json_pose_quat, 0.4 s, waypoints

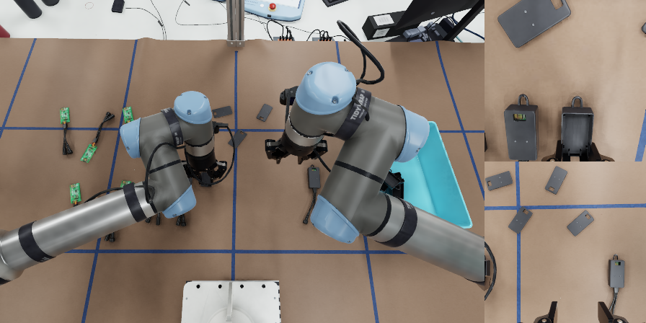R 422 -150 182, 0 0 -100, -2 -100 0, 53. L 413 81 24, -26 0 -97, -2 -100 0, 35. Camera 193 -21 796, 34 -1 -94, -1 -100 1
{"right": {"position": [0.422, -0.150, 0.182], "rotation": [0.001, -1.000, 0.010, 0.000], "gripper": 0.053}, "left": {"position": [0.413, 0.081, 0.024], "rotation": [0.001, -0.991, 0.012, 0.131], "gripper": 0.035}}

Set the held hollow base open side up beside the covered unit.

{"right": {"position": [0.422, -0.149, 0.181]}, "left": {"position": [0.413, 0.080, 0.017], "rotation": [0.001, -0.991, 0.011, 0.131], "gripper": 0.000}}
